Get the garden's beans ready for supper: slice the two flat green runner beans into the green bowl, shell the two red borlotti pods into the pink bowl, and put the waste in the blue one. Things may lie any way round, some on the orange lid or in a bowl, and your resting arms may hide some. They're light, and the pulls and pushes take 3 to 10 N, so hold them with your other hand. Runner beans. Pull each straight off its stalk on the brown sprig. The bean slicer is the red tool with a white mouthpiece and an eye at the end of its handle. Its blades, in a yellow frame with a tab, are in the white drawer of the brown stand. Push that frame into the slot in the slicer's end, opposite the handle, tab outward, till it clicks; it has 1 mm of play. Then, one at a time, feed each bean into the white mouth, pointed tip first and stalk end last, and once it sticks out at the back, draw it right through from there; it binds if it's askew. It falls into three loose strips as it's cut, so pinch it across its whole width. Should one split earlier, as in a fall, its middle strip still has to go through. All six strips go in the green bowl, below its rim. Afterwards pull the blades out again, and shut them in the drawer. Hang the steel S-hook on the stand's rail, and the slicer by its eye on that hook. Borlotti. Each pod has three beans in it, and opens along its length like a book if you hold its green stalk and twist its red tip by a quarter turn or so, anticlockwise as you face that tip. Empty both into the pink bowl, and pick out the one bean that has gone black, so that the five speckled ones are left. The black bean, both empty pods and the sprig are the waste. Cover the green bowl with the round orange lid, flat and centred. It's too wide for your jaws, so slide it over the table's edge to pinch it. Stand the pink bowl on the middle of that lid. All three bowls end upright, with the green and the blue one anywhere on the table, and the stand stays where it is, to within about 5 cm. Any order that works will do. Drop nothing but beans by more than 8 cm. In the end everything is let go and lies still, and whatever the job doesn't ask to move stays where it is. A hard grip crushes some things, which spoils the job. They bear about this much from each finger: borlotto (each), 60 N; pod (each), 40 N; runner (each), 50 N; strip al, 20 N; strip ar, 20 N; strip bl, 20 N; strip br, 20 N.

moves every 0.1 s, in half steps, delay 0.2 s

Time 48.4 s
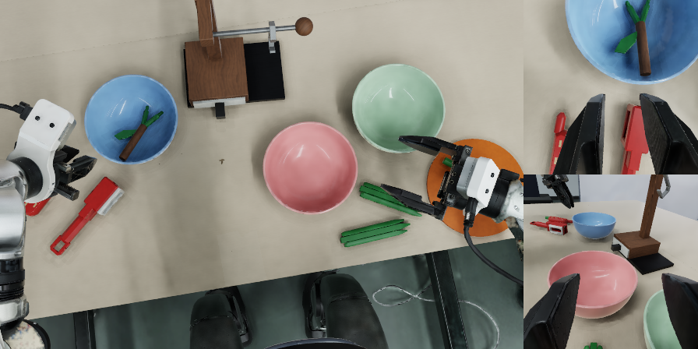C579 R543673287407505537537496593059e592650230 L440686289532585541588489454024e436644231

L369532423466518537500
L362534416456516542500
L408526439467510531500
L452520459478504516500
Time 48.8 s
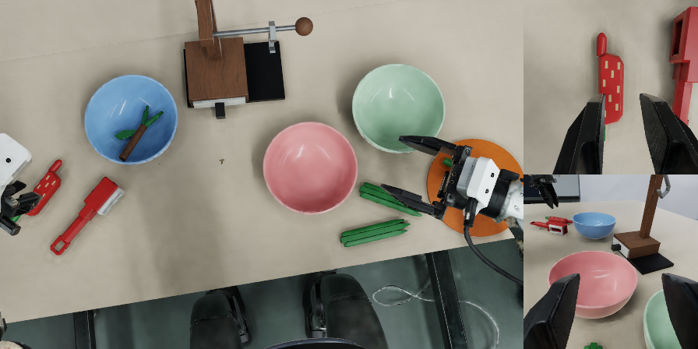C579 R543673287407505537537496593059e592650230 L420690278519595526583499444024e435643229

L484508478489500505500
L493506489494498501500
L497506494
L499506494
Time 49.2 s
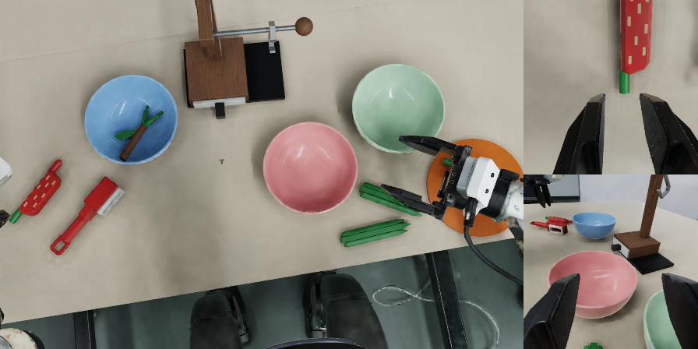C579 R543673287407505537537496593059e592650230 L414692274513598518581500442024e436643231

L498504496
hold
hold
hold
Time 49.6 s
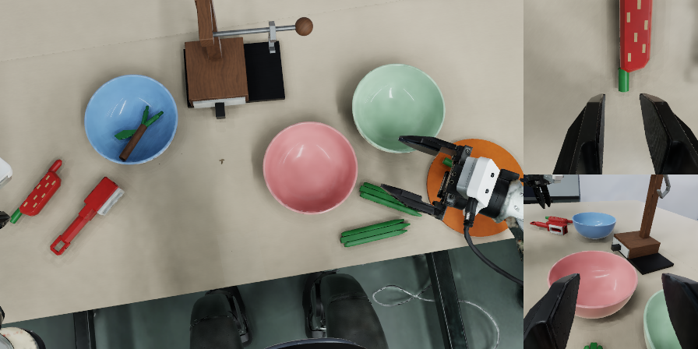C579 R543673287407505537537496593059e592650230 L414692273513598517581499442024e436643231

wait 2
L500514500
L500528500
L502540500
L502540502
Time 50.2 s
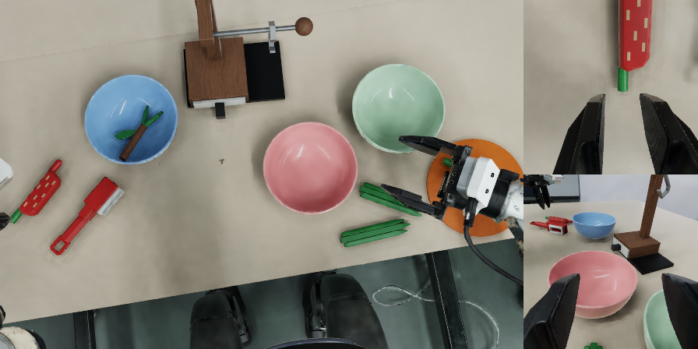C579 R543673287407505537537496593059e592650230 L414695273513598515582498442024e436644232

L502538502
L504536504
L502528504
L502520504
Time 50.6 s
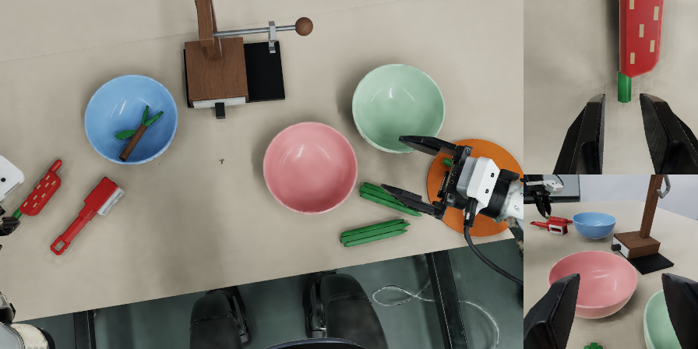C579 R543673287407505537537496593059e592650230 L414702272512598515582499442024e437647233

L500510502
L502506500
L502506500500500500476
L502506500500498500476
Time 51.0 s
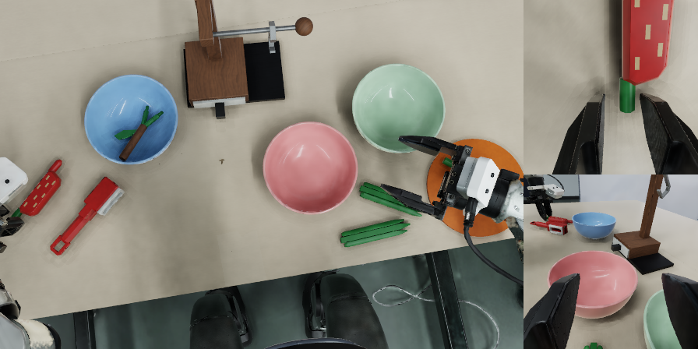C579 R543673287407505537537496593059e592650230 L414704273513598516582499442024e437649233

L500506498500498500488
L502506498500500500491
L502506498500500500491
L502506498500500500491
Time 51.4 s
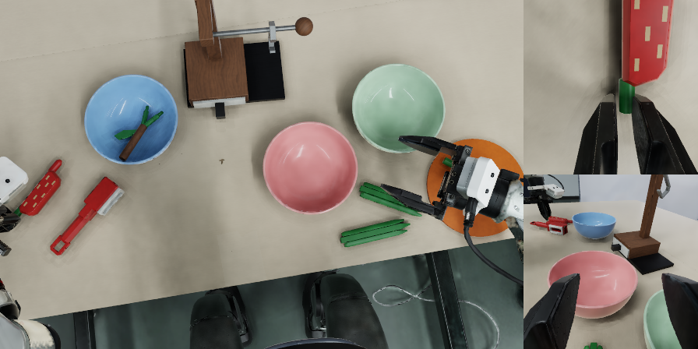C579 R543673287407505537537496593059e592650230 L414704273512598516582499442010e437649233

L502486498
L500466498
L502448498
L500438502
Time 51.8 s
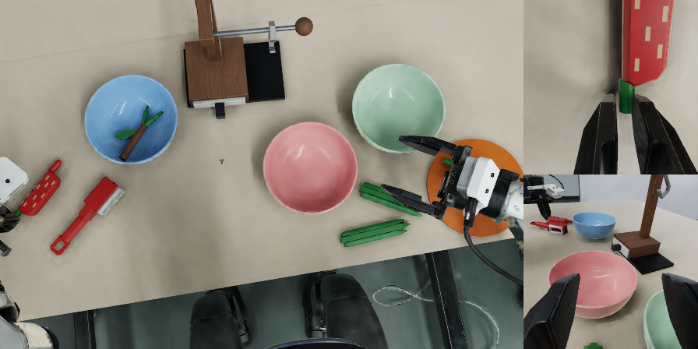C579 R543673287407505537537496593059e592650230 L414702272512598516582499442010e437647232

L500458502
L500480500
L496494496
L496494498
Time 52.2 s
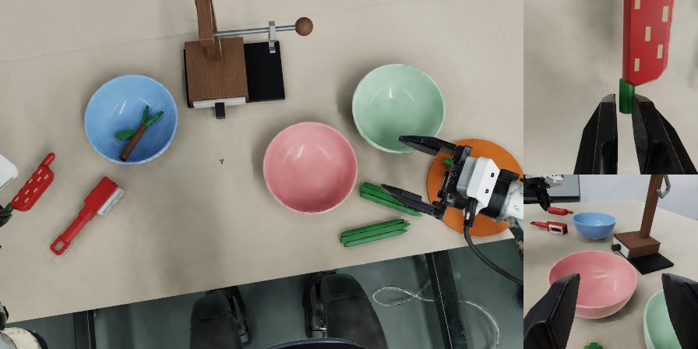C579 R543673287407505537537496593059e592650230 L415695273513598516582499443010e436644231

L496496498
L496496498
L496496498
hold
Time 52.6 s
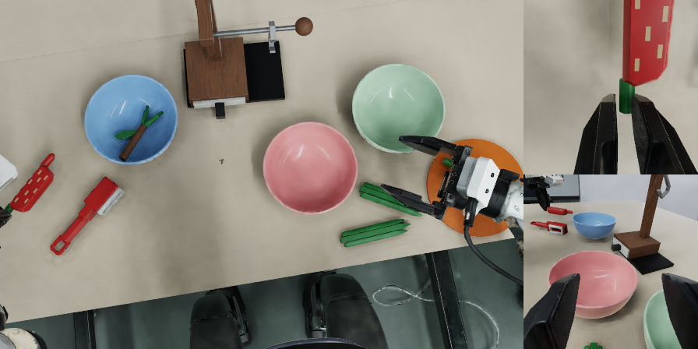C579 R543673287407505537537496593059e592650230 L414695273513598516582499443010e436644231

hold
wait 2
R498504498494504501495 L537488510517520488491
R494510495488506503495 L575476517536542477491
R493512493483506504490 L607460533554558467491
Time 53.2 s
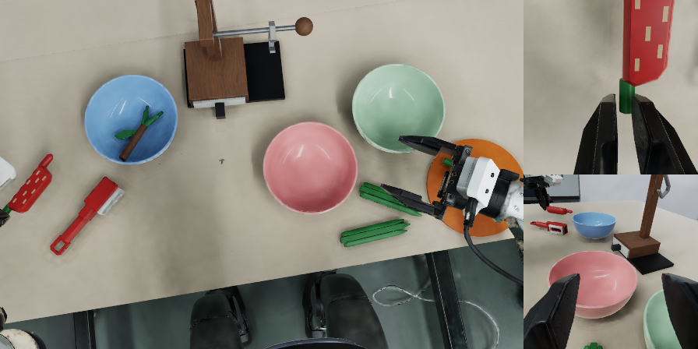C579 R543673287407506537537496593058e592650230 L414694272513598516581499441010e435644229

R493512493483506504490 L626450549560564462491
R493514493482506502490 L628446551562564462491
R493514493482506502490 L624444544564562464491
R493514491482506502490 L632446543565560470491
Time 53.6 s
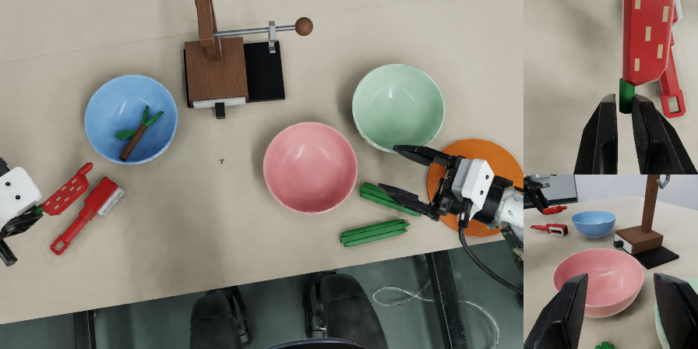C579 R541676286409507540541506591044e593650229 L432690274540586532556505418010e433643221

R493516491482506502490 L642450544567560474491
R493516489480506500491 L656458544568554485491
R491518487476506500494 L661466542567548495491
R489520485472506499500 L661478538565538509491
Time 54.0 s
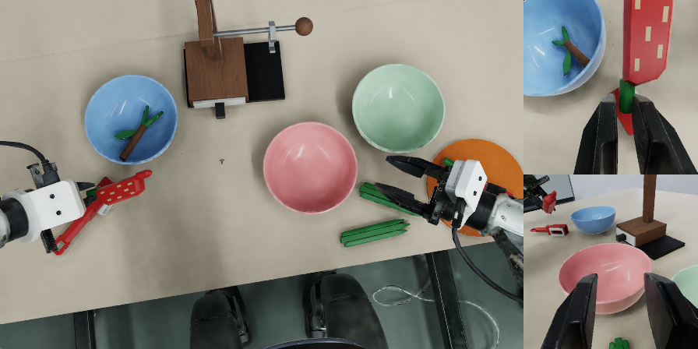C579 R540678285410510543544515589030e593648229 L454684281564564542528531409010e433646220

R488520483470508499500 L663484540563530514491
R488520483468508497500 L661492538560522520491
R488520481468506497500 L659494538560520520491
R491514487478504498500 L655496537560520522491
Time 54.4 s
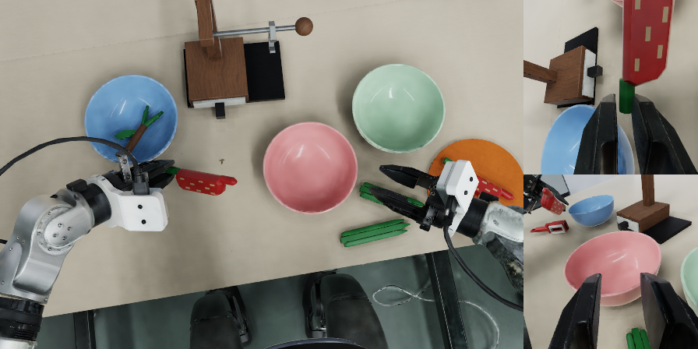C579 R539681282412519545548529583028e593646228 L481683288569552550507564424010e436653224

R497510492488502499500 L653498537560518522491
R500504496 L612520527544512518491
R500504498 L573540517529508513492
R500504498 L529532509513504507491
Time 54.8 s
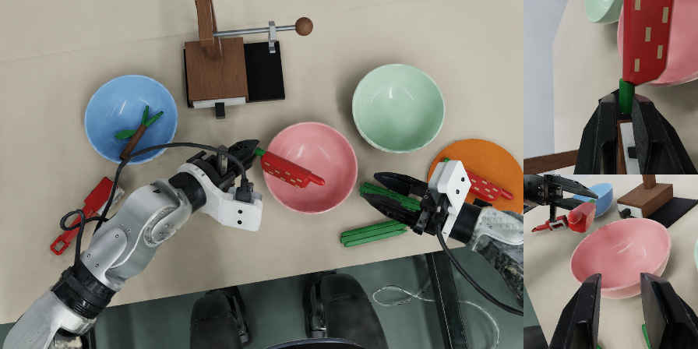C579 R537682281413523544550535579028e594644228 L507684295570542558491586449010e442662233

L518510504508504501491
L512492499506502499491
L512490499
L512490499
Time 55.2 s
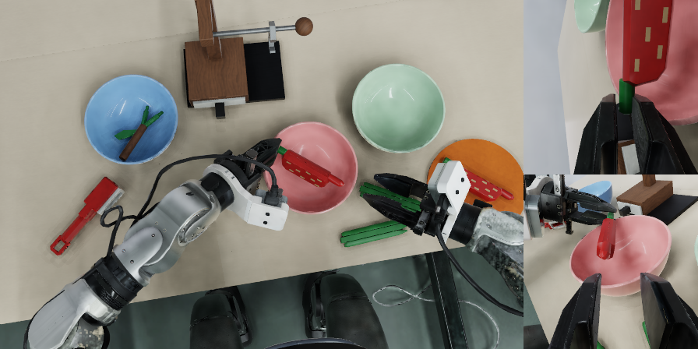C579 R538683281413524544550536579028e594644228 L509689296568542560487587453010e446665236

L514490497503504494492
L510490499
L508492499
L502494500
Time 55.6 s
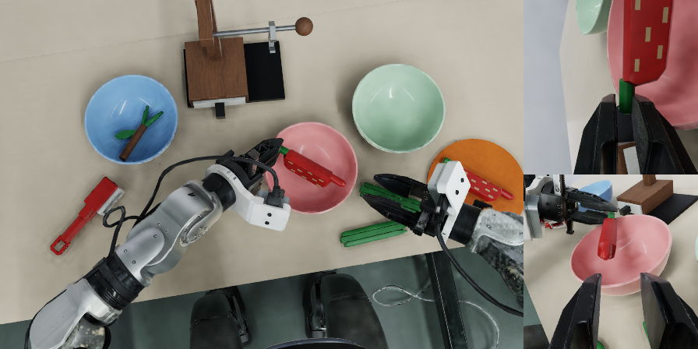C579 R538683281413524544550536579028e594643228 L510689296569541560487588454010e446665236

L502496502
hold
hold
hold
hold
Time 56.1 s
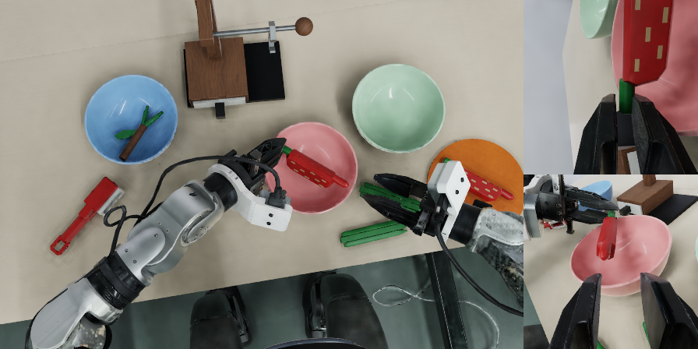C579 R538683281413524544550536579028e594644229 L511688296569540560487588455010e446666236

R488502503
R477504506
R473506505
R478510502
R482508502
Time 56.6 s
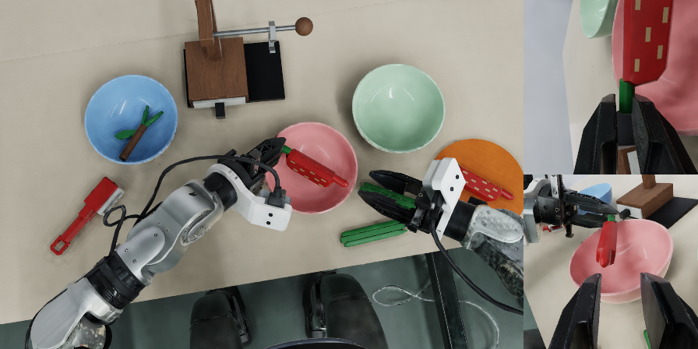C579 R535682282414523545550536579028e593645229 L511688296569540560488588455010e446666236

R482506502
R482506502
R484504500502500500500
R486504501
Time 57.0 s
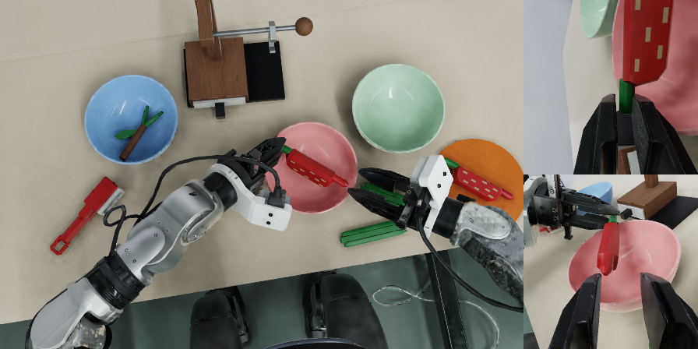C579 R532683283414524545550536578028e593647230 L511688296569540560488588455010e446666236

R486504503
R490504501
R494504499
R498502500500500500472
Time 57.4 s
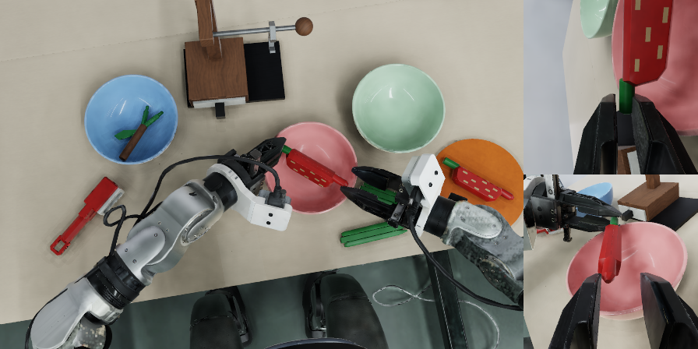C579 R530684283414523545550536579028e592649231 L511688296569540560488588455010e446666236

R498502500500500500472
R500502502500500500485
R500502502500500500491
R500502502500500500491
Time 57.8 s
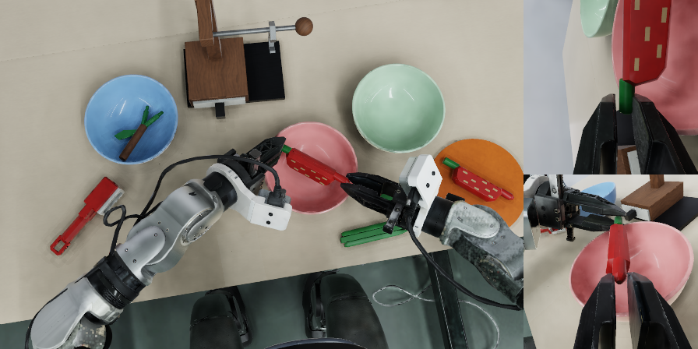C579 R529684283413523544550536579009e592649231 L511688296569540560488588455010e446666236

R502502500500500500491
hold
hold
hold
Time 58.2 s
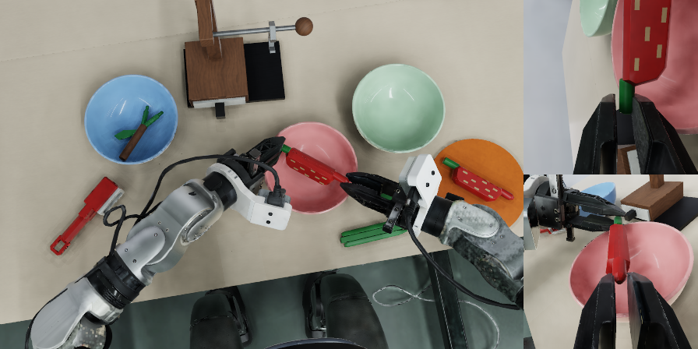C579 R529684283413523544549536579009e592650231 L510688296569540560488588455010e446666236

hold
R500500500519500488491 L500500498491500505491
R500500502538498478491 L500500498485502509491
R500498502551496471491 L500502496479502510491
R500498500555494469491 L500502496477500510491
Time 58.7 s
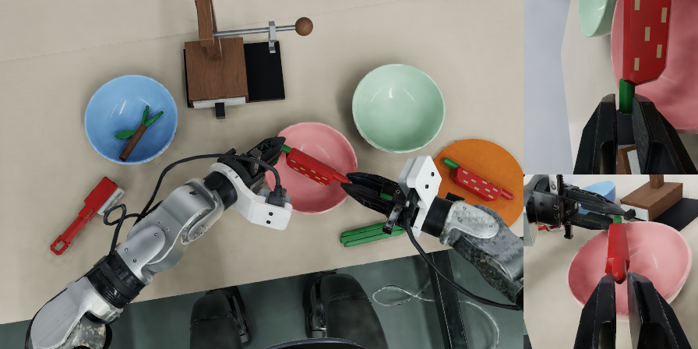C579 R530684283414524546551526582009e592650231 L510688296568544558484587452010e446665237

R500498500555494469491 L500504496475500510491
R500498500555494469491 L500504496475500510491
R498498498555494469491 L500504496475502510491
R496498496555494469492 L500506496475502510491
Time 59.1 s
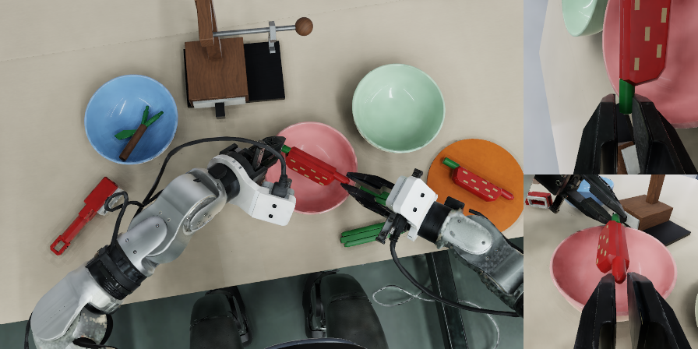C579 R530685284417524551550488586008e592650230 L510688296565556552479579442010e447662241

R493496493555492471500 L500506498475500510491
R491492493555490471500 L494512501475496512491
R491492493555490471500 L492510501475496514491
R500500500500500500500 L500500500500500500491
